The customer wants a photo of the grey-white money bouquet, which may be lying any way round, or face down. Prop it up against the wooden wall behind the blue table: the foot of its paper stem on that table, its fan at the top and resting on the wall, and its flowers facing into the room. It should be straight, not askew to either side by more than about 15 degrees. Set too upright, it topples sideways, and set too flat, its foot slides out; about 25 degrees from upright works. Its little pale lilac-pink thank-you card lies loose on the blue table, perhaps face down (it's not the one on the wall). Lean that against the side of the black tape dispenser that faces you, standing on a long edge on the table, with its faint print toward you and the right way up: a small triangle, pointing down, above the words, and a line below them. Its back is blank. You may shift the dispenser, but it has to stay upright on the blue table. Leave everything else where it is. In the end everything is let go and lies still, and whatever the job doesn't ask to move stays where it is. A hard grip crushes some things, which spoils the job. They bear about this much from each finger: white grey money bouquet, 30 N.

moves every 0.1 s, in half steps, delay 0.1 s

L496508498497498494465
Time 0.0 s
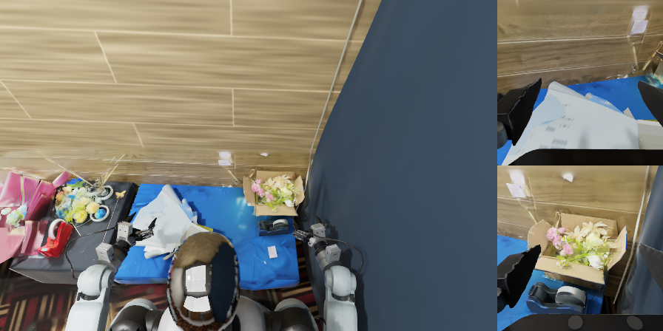C552 R566744377474523594596500527093e577759222 L402745378526526593596499473093e383748218

L491518493494496485465
L481530490491492475472e502484482
L477538487488490468490e499476478
L476548483486490468500
L474546483486490468500
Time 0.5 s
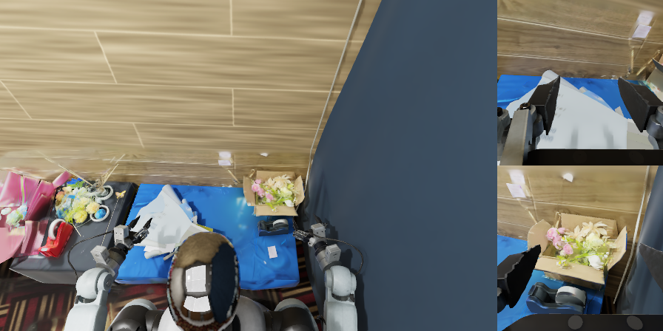C552 R566744377474523594596500527093e577759222 L398750375527527593595478479058e384746215

L474548483486490466500e498478484
L474544485486488466500e484464482
L474550483484490468500
L476548483486490468500
L474548485486488466500e489474489
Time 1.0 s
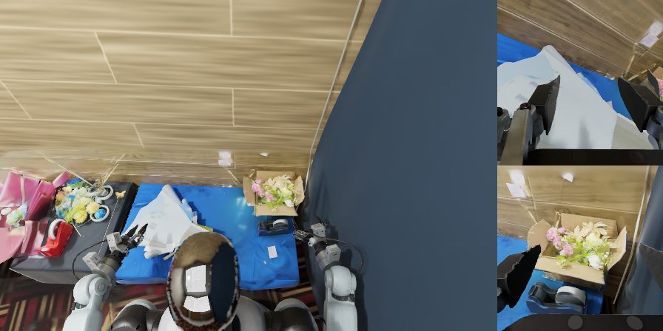C552 R566744377474523594596500527093e577759222 L392763371527530591584446493058e385742211

L476546485486488466500e477462489
L476550483483488470500
L474548483484488468500
L476546483486488466500e480470496
L474546483486486468500e470458497
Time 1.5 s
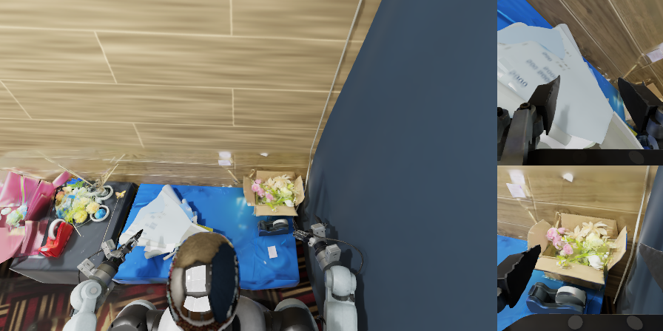C552 R566744377474523594596500527093e577759222 L386773368527532591563423509058e383738209

L476552479483488470500
L476548483484488468500
L474548483484486468500e479476504
L474544485486486468500e473468505
L476550481485488470500
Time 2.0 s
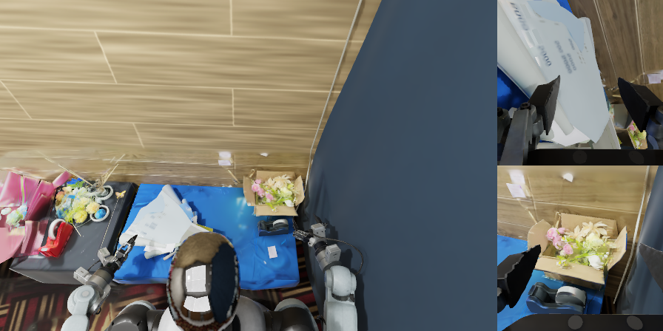C552 R566744377474523594596500527093e577759222 L380784364527536589536410526058e378732209

L476550481486486468500
L478544483485486470500e479478508
L479534488489488477500e471470511
L485530488490492483500
L491520491493496489500
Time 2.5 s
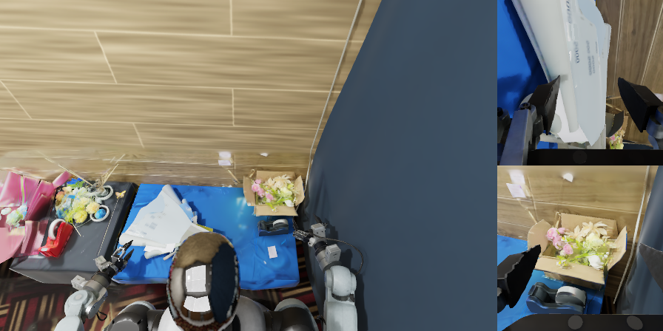C552 R566744377474523594596500527093e577759222 L375793360527539588512408537058e374728211

L493516493495496491500
L493516495495496491500e479476510
L493518493495496489500e475472511
L493516493495496491500
L493518491493496491500
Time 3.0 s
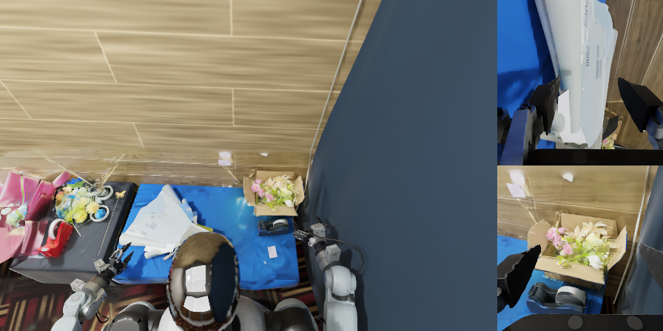C552 R566744377474523594596500527093e577759222 L373797359527540588501409541058e371724213

L495516493495496491500
L494512495497496494500
L498506498e487484509
Le487484509
hold
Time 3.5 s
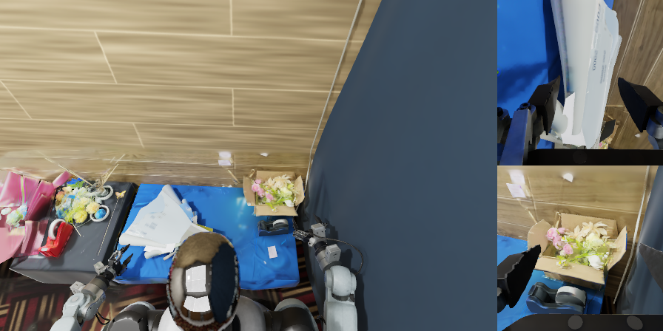C552 R566744377474523594596500527093e577759222 L372799358526541587496410544058e369723214

hold
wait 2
L503508508
L506516517
L508528531
L510534535
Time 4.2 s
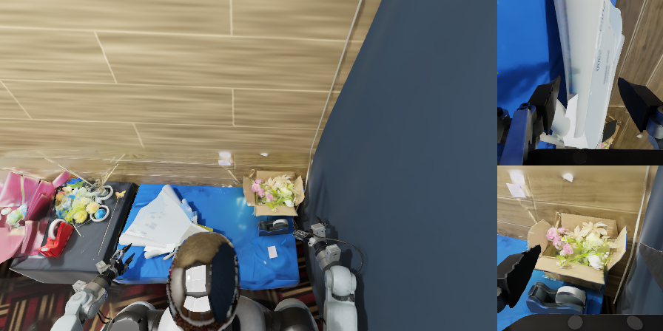C552 R566744377474523594596500527093e577759222 L373802360527541587496410544058e368724216

L505524525
L504518521e485510526
L505518525500502500500e485512528
L506512519
L502508516
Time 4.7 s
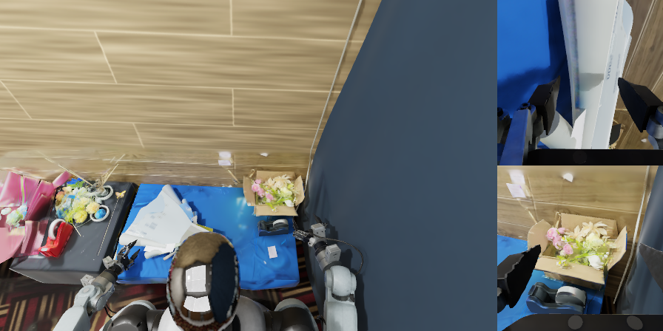C552 R566744377474523594596500527093e577759222 L376807367527541587496410544058e365728223

L502508518
L502508518
L501506510
L501506508
L501504512
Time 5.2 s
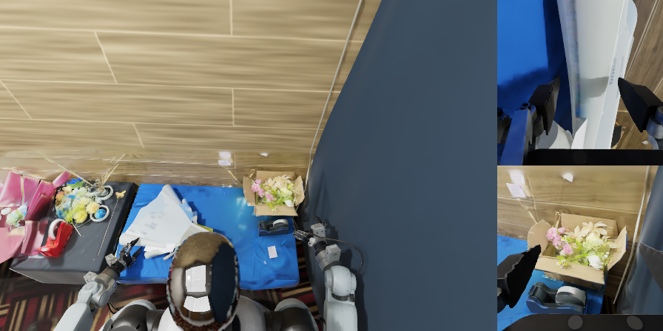C552 R566744377474523594596500527093e577759222 L377809370528541587496410544058e364731226

L500506514
L500506514
L501506510e506516505
L499502506e506512499
hold
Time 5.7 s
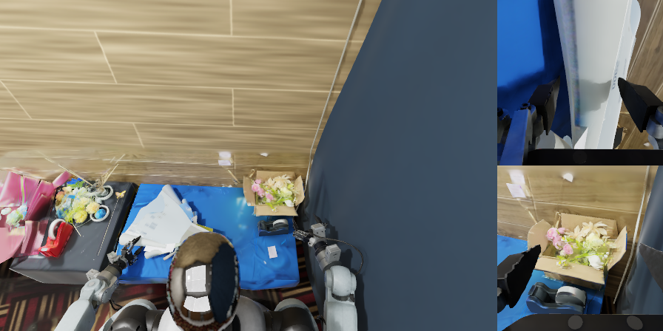C552 R566744377474523594596500527093e577759222 L377810373528541587496410544058e364733228

L496500500500500500492
L496500500500500500492
L498500500500500502483
L498502500500498502483
L498504498500500500483
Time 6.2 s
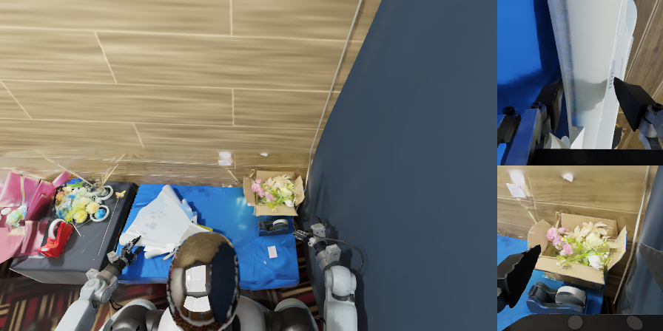C552 R566744377474523594596500527093e577759222 L377810373527541587496410543046e364734227

L500504498498500500483
L500504498498500500483
L500502500500500500483
L500502500500500500492
L500502500500500500492
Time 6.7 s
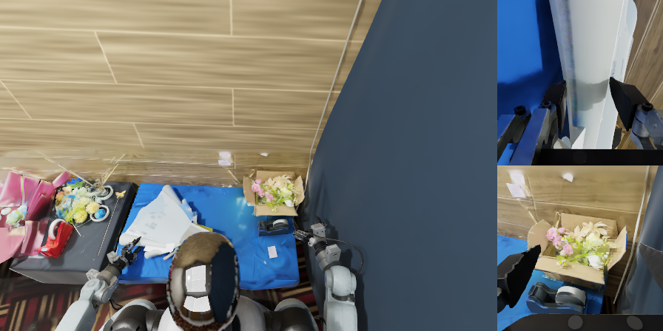C552 R566744377474523594596500527093e577759222 L377810373527541587496410544041e364734227

L500502500500500500492
hold
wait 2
L493482491495496506490
L486464484493490511490
L477430475488484519490
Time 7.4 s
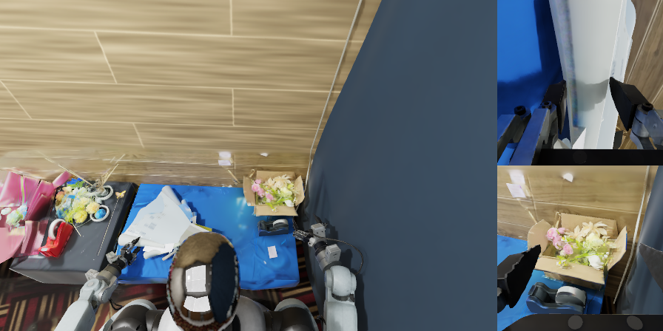C552 R566744377474523594596500527093e577759222 L375808371522545586498412547041e365731224

L473404471485480522490
L472386479489484527490e524462448
L473382487491490527490e520474462
L464380502494500532490
L460382512496508534483
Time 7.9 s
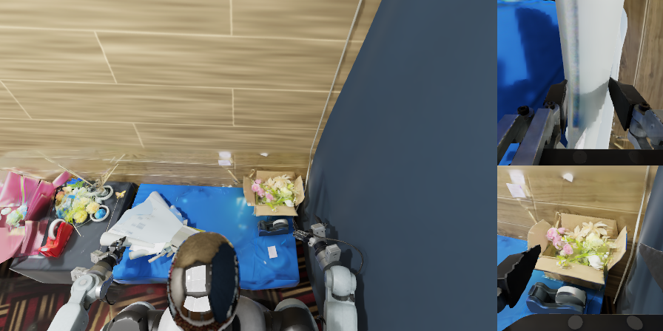C552 R566744377474523594596500527093e577759222 L365787364500559581509420559038e367722215

L459394519498514536483
L465406522500516536483
L471416523504518535483
L477422524506520533492
L483420524508522531492
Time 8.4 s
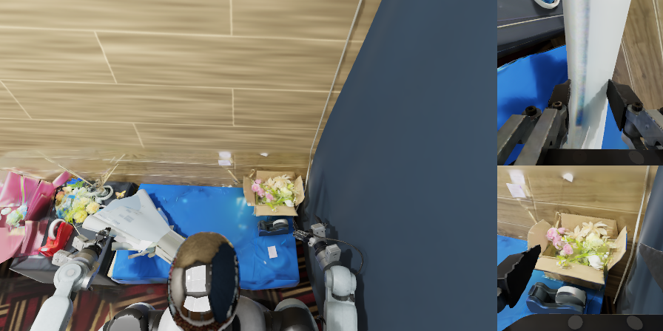C552 R566744377474523594596500527093e577759222 L355765368491560580541429558032e364715216

L487414527510524531492
L489412527511524529490
L493410527511526527490
L499412526513526526490e493500509
L501416526513526526490
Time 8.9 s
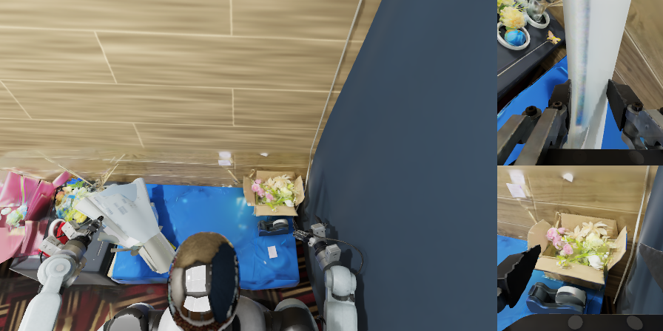C552 R566744377474523594596500527093e577759222 L353744374495551586572442539032e363713218

L507422527513528524490
L509424527513530524490
L511430525514530522490e482462514
L513432526514530522490e480450514
L517444524509530523490
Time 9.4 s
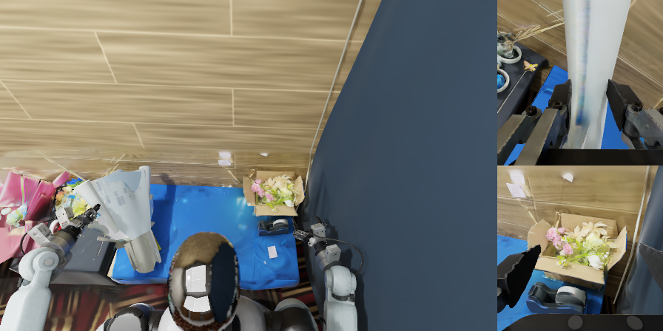C552 R566744377474523594596500527093e577759222 L356727380509543590590457512032e360710222

L522448523510530521490
L528450523512530519490
L528452523512530519490e483456524
L534454522512530521490e481448524
L534462520509530523490
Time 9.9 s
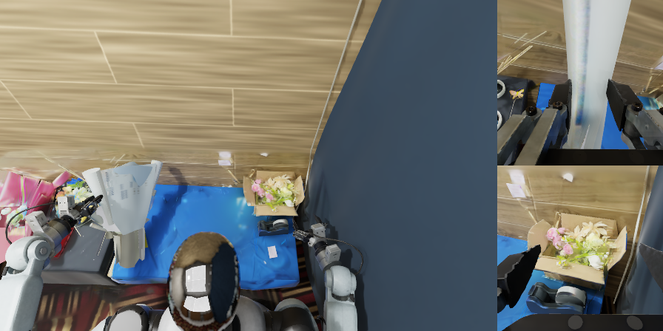C552 R566744377474523594596500527093e577759222 L363717385525539589596476484032e355703228

L542468517510532521490
L544470517512530519490
L547474513512530521490e487474529
L549476514512530521490e486472531
L551484512511530523490
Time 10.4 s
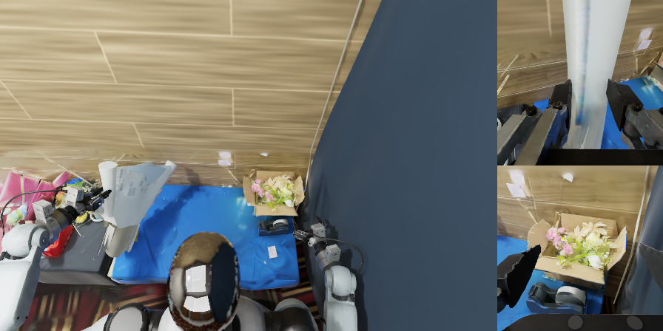C552 R566744377474523594596500527093e577759222 L373712389539538584591496460032e351698234

L553490508511530523490
L558496503511528523490
L562502501513528524490
L567510498513530524490
L569514498513530524490
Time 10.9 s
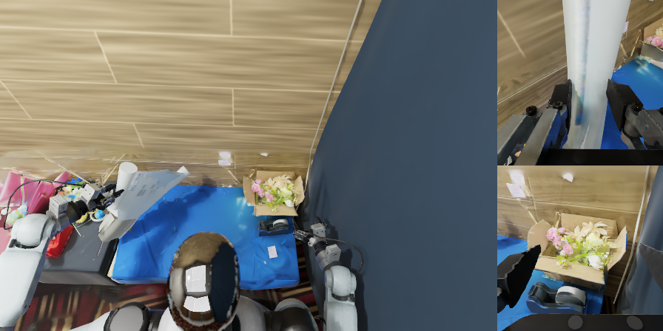C552 R566744377474523594596500527093e577759222 L388713390551540576575523437032e349696241

L567524494513526524490
L570532490515526524490
L568542488516524522490
L564546485514522520490e497508506
L550538486510516515490e500510502
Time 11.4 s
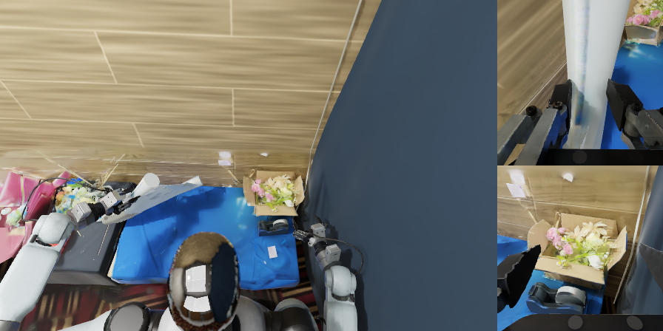C552 R566744377474523594596500527093e577759222 L401722388557542571556544429032e348695244

L548534487513516514490
L550540486516518516490
L548544483512516516490
L548544483513514514490
L550548484514516516490
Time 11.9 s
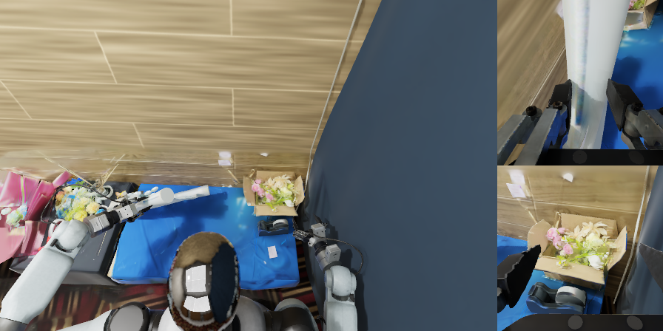C552 R566744377474523594596500527093e577759222 L411733385559543568539559429032e348696245

L542540485511512511490
L536534486511510507490e500510502
L534540486513510510490e500510502
L536546484513510510490
L538546484515510510490
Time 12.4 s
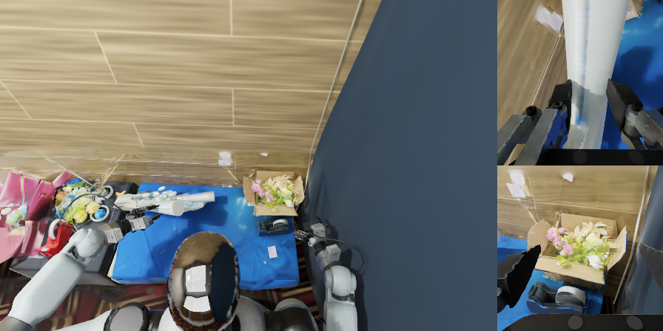C552 R566744377474523594596500527093e577759222 L420746382561541568524572435032e347696246

L536550482513510510490
L537548480513510508490
L523526489508506503490
L521524488506506505490
L521524492509506507490e497512510
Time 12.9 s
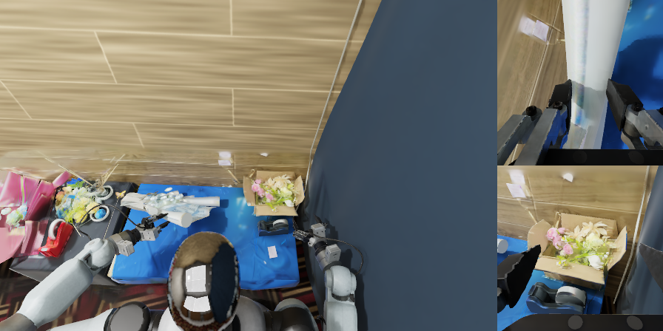C552 R566744377474523594596500527093e577759222 L425757379562539569515580442032e347695249

L525530489507506505490e497512510
L517510496506504501490
L512508497506504503490
L510508499508504503490
L512512497504502502490
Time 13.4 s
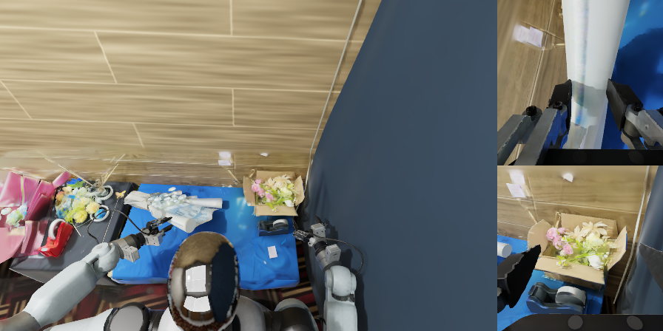C552 R566744377474523594596500527093e577759222 L429762377563537569510583446032e346696251

L511512495504502502490
L513508495504504502490
L513508495504504502490
L510508499
L506506499
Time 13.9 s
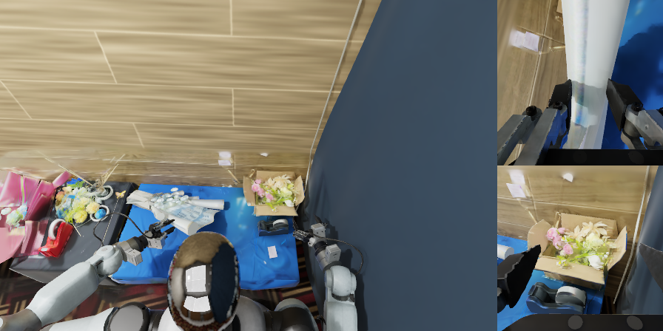C552 R566744377474523594596500527093e577759222 L431765376563536568508585448032e346696253

L504500500
L504496502
L504496502
L504496500
L502496500
L502496500
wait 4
L498512496506500499505
L497524492508500497500
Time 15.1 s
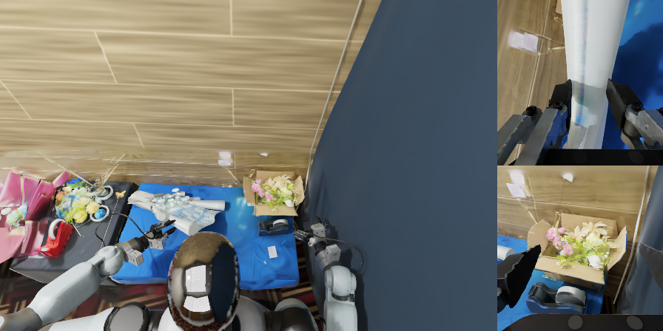C552 R566744377474523594596500527093e577759222 L432765376563534569508587451032e345696256

L494550483509498493500
L494558479513498491500
L495570473515500492500
L495570473519500494500
L495576473518500498500
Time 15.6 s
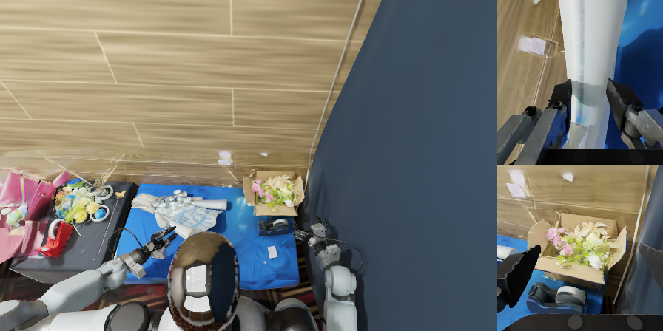C552 R566744377474523594596500527093e577759222 L431775372565520573514592463032e345697267

L497576471518500500500
L499578474516500504500e521524635
L499580476513502508500e531528636
L498580482506506515500
L498576486500504518500
